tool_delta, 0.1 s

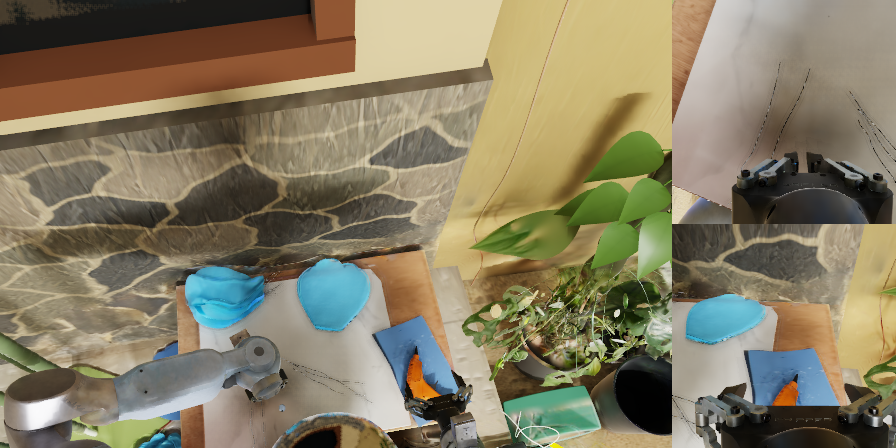R 190 1277 291, -17 59 79, 98 -1 22, 103. L -167 1344 265, 0 100 0, 86 0 51, 12. Camera 1384, -1 88 47, 100 1 0

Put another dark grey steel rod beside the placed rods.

L502526498500500482501
